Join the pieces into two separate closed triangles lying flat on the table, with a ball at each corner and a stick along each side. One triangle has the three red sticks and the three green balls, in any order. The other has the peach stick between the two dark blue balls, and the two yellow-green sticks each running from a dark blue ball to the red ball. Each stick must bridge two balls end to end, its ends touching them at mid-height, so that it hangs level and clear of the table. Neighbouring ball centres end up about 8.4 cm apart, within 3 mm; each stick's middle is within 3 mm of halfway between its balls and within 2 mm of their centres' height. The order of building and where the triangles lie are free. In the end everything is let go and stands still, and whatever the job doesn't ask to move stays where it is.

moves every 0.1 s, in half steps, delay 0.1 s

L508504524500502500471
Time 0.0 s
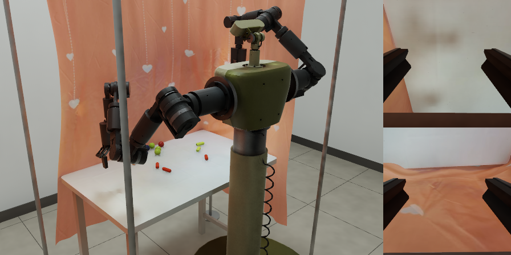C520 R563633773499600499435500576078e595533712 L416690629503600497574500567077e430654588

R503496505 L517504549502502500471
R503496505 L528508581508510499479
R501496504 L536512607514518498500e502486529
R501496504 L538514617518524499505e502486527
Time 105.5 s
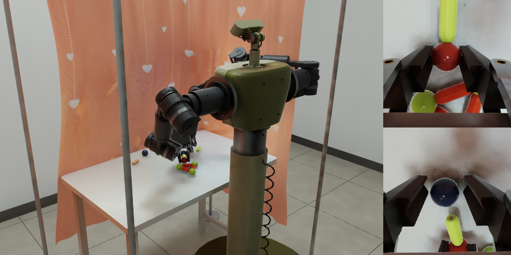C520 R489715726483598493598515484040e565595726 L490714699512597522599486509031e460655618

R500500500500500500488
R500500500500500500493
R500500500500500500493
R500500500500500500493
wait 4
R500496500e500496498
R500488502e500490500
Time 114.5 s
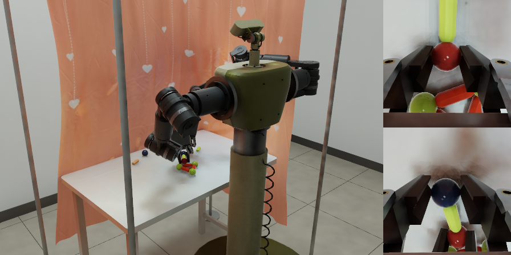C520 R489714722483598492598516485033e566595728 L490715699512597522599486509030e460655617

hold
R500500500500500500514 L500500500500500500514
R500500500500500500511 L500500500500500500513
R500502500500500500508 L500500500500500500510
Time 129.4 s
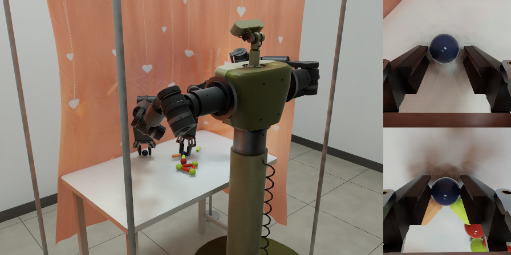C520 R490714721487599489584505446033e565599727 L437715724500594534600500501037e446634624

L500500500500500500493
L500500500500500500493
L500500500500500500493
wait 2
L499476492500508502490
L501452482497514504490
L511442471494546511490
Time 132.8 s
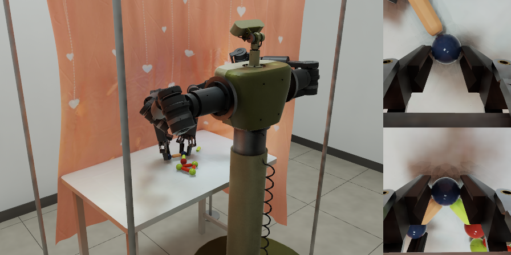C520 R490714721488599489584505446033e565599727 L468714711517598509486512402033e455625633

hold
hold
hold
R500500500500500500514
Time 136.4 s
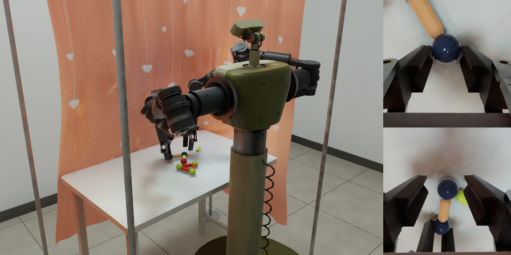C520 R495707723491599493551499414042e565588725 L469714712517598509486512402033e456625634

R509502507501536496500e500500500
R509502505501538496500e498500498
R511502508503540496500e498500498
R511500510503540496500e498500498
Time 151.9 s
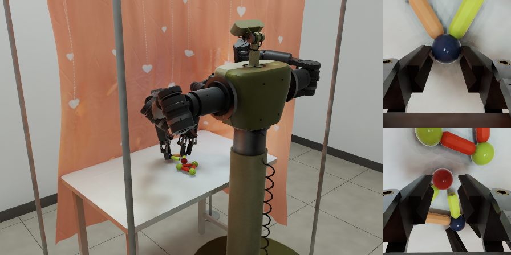C520 R492704698485598490426482435029e565586724 L469714712517598510486512402033e456624634

hold
hold
hold
hold
R500500500500500498514
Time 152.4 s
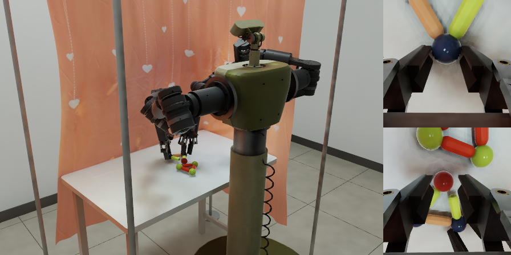C520 R493704698485598490425482436029e565585724 L469714712517598510486512402033e456624634

R500500500500500500514
R500500498498500500511
hold
hold
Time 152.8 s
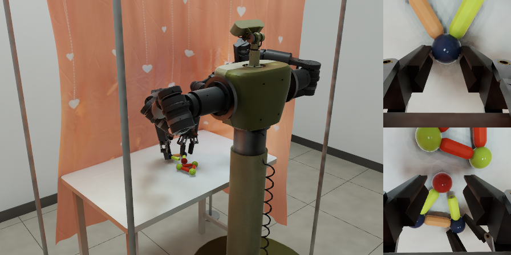C520 R493703697486598489425482436041e565585724 L469714712517598510486512402033e456624634

hold
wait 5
R496522499e496522501
R492564499e493566505
R494574497e493576505
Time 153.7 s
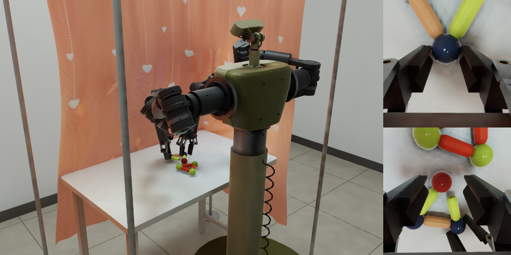C520 R492707698486598489425482436041e565588724 L469714712517598510486512402033e456624634

R501538496e498538502
R502508498
hold
hold
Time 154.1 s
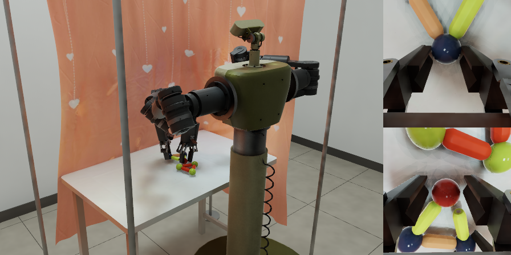C520 R492715697486598489425482436041e564597724 L469714712517598510486512402033e456624634

hold
R500500500500500500484
R500500500500500500484
R500500500500500500488
R500500500500500500493
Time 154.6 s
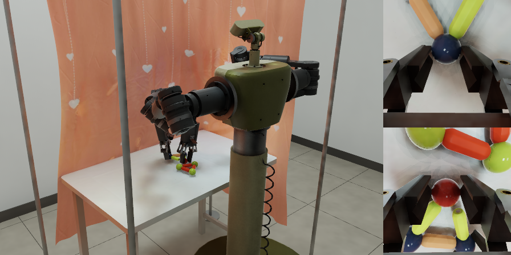C520 R492715697486598489425482436033e564597724 L469714712517598510486512402033e456624634

R500500500500500500493
R500500500500500500493
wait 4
R497496495500506500490e500502498
R489490490500520500490e498508498
R487488490500520500490e498510498
R490494496502508500490e498504498
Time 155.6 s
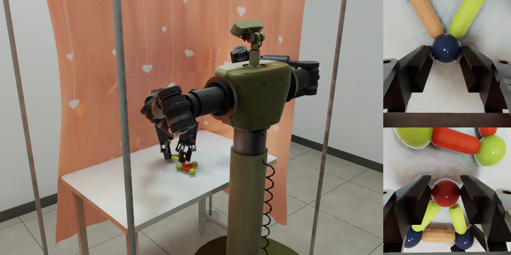C520 R490713696485598490420482443033e564597724 L469714712517598510486512402033e456624634

hold
hold
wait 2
R500500498e501500504
R503504494e501504504
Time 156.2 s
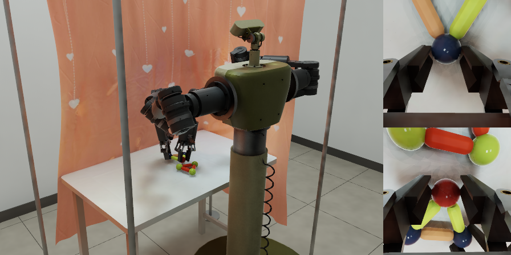C520 R489712696485598491418483445033e564598723 L469714712517598510486512402033e456624634

R503506494e502504502
R501502496e502500502
hold
hold
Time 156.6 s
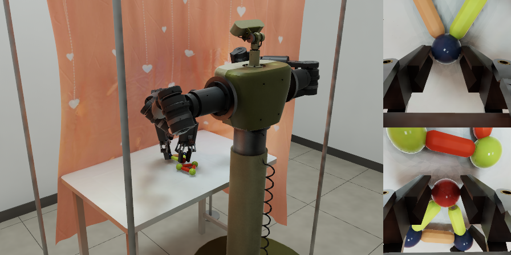C520 R490713695485599492418483445033e564599723 L469714712517598510486512402033e456624634

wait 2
R500500498e502502502
R499502496e502506502
R496502497e500506500
Re500504502
hold
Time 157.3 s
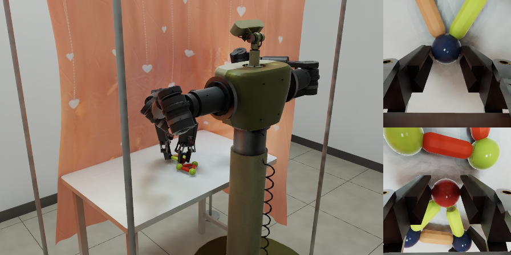C520 R490713695485599491418483445033e563600723 L469714712517598510486512402033e456624634

hold
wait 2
R495500503e502506502
R486502512e500518500
R485502516e500520498
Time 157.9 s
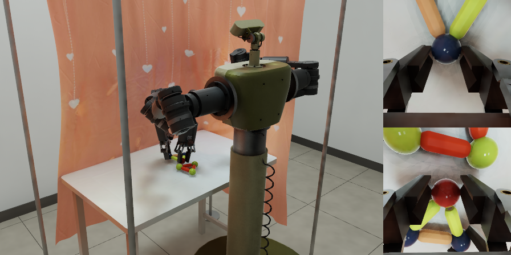C520 R489713695485599491418483445033e563601723 L469714712517598510486512402033e456624634

R493502507e500510500
hold
hold
hold
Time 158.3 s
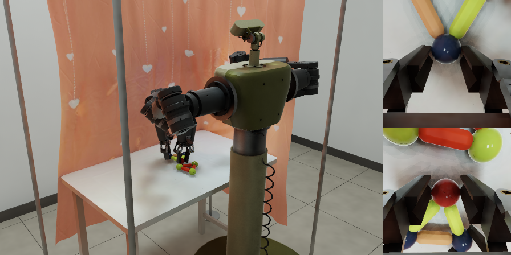C520 R488714696486599491418483445033e563604723 L469714712517598510486512402033e456624634

hold
R502500498e501494504
R507500493e503486507
R509500491e503484507
R505500497e501490504
hold
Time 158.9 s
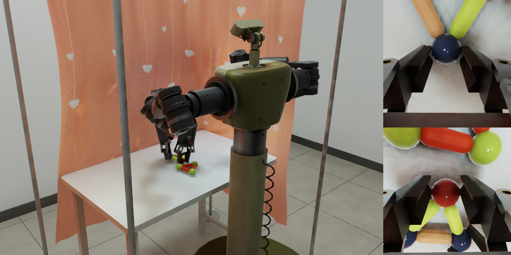C520 R489714696485599491418483445033e563602723 L469714712518598509486512402033e456624634

hold
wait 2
R498500502e502502502
R493500505e502510502
R493500505e502510502
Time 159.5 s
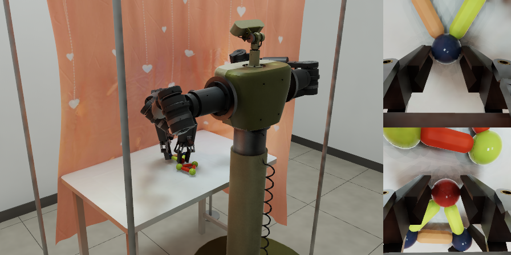C520 R488714696485599491418483445033e563602723 L469714712517598509486512402033e456624634

R497500504e502504502
hold
hold
hold
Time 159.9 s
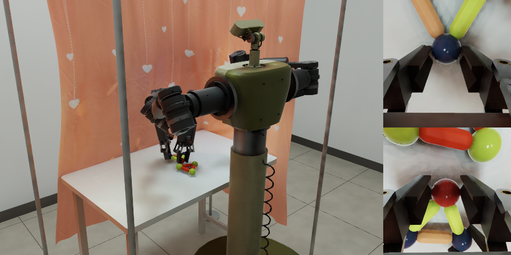C520 R488714696486599491418483445033e563603723 L469714712517598510486512402033e456624634

hold
R498500500500500502514 L500500500500500500514
R500500500500500502511 L500500500500500500511
R500500502500500500509 L500500500500500500509
hold
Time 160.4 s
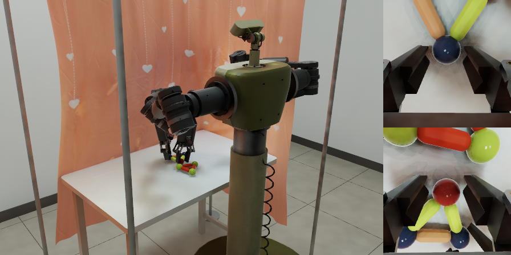C520 R488714696485598491418482445041e564603723 L469714712517598510486512402041e456624634

hold
hold
hold
L494472497
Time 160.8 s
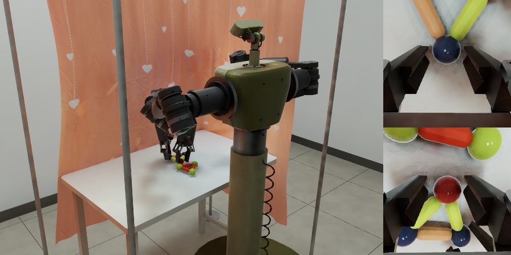C520 R488714697485598491418482445042e564603723 L469714712517598510486512402041e455624633

L489446494
L462430472
Re505520505 L437424450
Re505524507 L435444447
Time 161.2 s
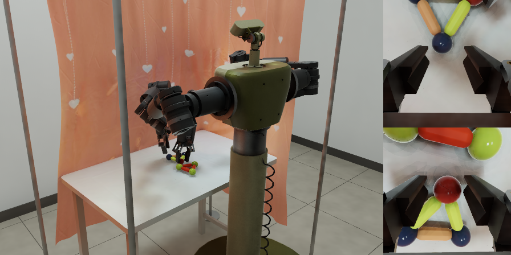C520 R487714696484598491419482445042e564604723 L465702708518598509485512402041e448624630

L441464450
L455480463
L471488477
L485496490
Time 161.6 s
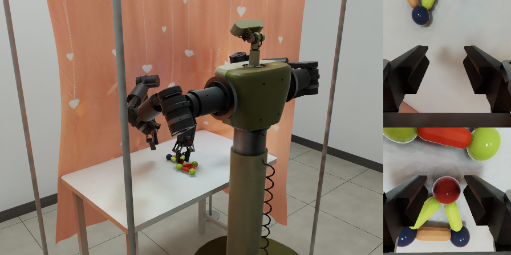C520 R487714696485598491419482445042e564606724 L453694699517598510485512402041e437625622

Re503518505 Le502510498
Re504516503 Le504510499
hold
R500492498e500492502
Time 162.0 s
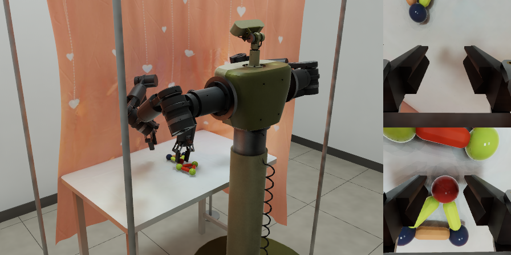C520 R487714696484598491419482444042e564606724 L451694698517598510486512402041e437625622

R501476496498496500500e498466502
R505458497e500434502
R512450504e502414500
R514448512e507408497
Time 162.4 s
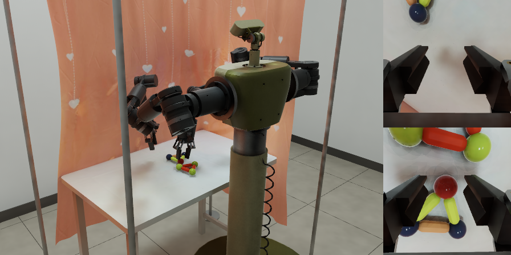C520 R489708696485598490419482444042e564598724 L451694698517598510486512402041e437625622

R515454519502502500500e507420493
R510470516e507450495
R503488505e502484498
hold
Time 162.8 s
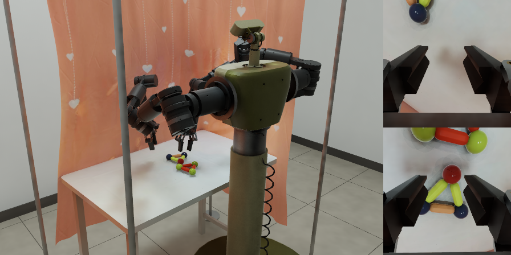C520 R491700700485598492418482445042e565583723 L451694698517598510486512402041e437626622

R501502494
R501502496
R501500496
hold
hold
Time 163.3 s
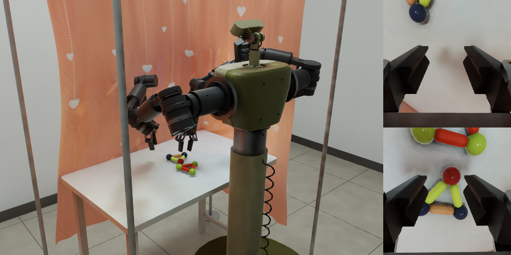C520 R491700699485598491419482445042e565583723 L451694698517598510486512402041e437626622

hold
hold
hold
hold
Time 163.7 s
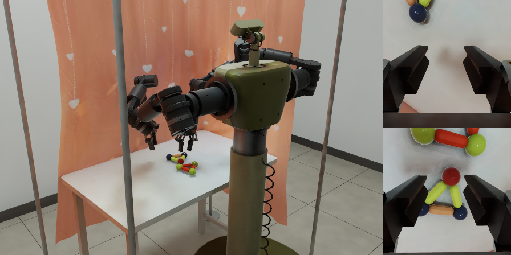C520 R491700699485598491419482444042e565583723 L451694698517598510486512402041e437626622

hold
hold
hold
hold
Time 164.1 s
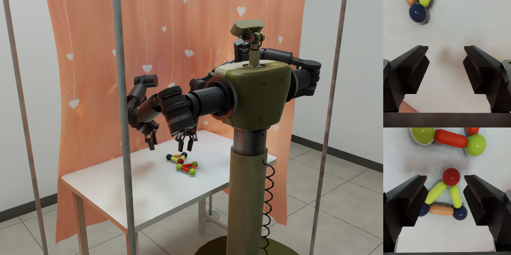C520 R491700699485598491419482444042e565583723 L451694698517598510486512402041e437626622

hold
hold
hold
hold
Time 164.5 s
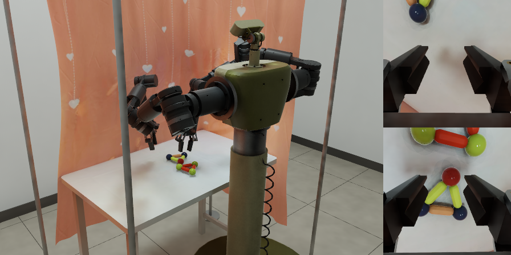C520 R491700699485598491419482444042e565583723 L451694698517598510486512402041e437626622

done
